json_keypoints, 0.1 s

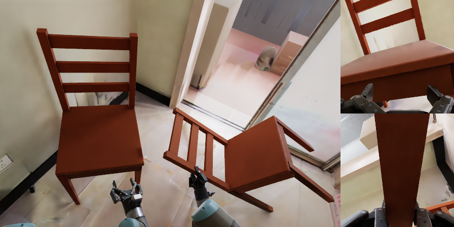R 541 -346 344, 95 23 22, 10 45 -89, 37. L 430 64 426, 91 39 -12, 35 -89 -29, 87. Camera -10 8 1447, 66 -15 -74, -5 -99 16
{"right": {"points": [427.4, -373.2, 317.4, 538.3, -358.6, 369.3, 544.0, -332.9, 319.1]}, "left": {"points": [320.5, 16.9, 439.9, 448.5, 16.1, 409.9, 411.4, 111.9, 441.2]}}

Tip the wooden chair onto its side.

{"right": {"points": [426.9, -373.5, 319.7, 539.3, -350.2, 356.1, 541.4, -341.3, 338.2]}, "left": {"points": [329.3, -9.6, 440.3, 455.8, -22.8, 407.2, 434.2, 66.0, 463.9]}}
